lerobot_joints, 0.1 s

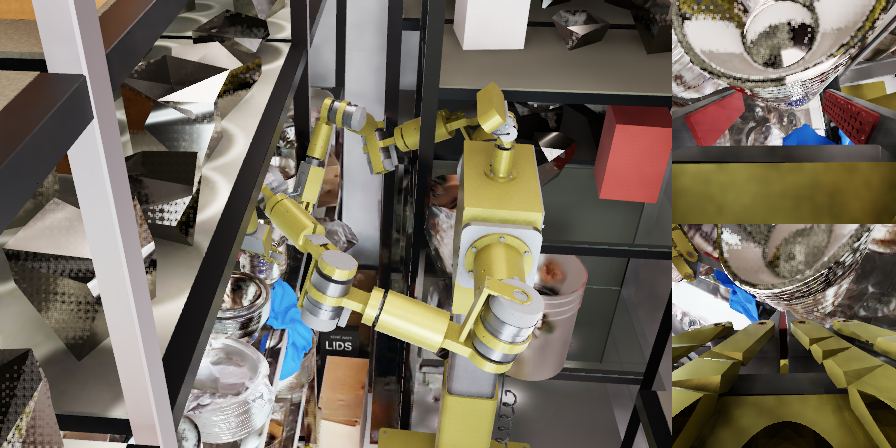R joints -30 80 -145 105 59 -91 -128, 496 -92 113, 21 49 -85, 44 -82 -36, 0. L joints -15 97 10 -41 -125 69 53, 576 -9 93, 8 -49 -87, -98 10 -15, 82. Camera 164 1489 1263, 11 -82 -56, -99 -14 0
{"right_j1.pos": -29.9, "right_j2.pos": 79.7, "right_j3.pos": -144.6, "right_j4.pos": 105.1, "right_j5.pos": 58.8, "right_j6.pos": -90.9, "right_j7.pos": -127.7, "right_grip.pos": 0, "left_j1.pos": -14.8, "left_j2.pos": 96.7, "left_j3.pos": 9.5, "left_j4.pos": -41.1, "left_j5.pos": -125.2, "left_j6.pos": 69.0, "left_j7.pos": 53.5, "left_grip.pos": 98}

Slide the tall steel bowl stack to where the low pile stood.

{"right_j1.pos": -29.8, "right_j2.pos": 79.2, "right_j3.pos": -144.2, "right_j4.pos": 106.6, "right_j5.pos": 58.8, "right_j6.pos": -93.2, "right_j7.pos": -126.9, "right_grip.pos": 0, "left_j1.pos": -14.4, "left_j2.pos": 96.6, "left_j3.pos": 9.2, "left_j4.pos": -42.9, "left_j5.pos": -125.2, "left_j6.pos": 67.0, "left_j7.pos": 52.2, "left_grip.pos": 100}
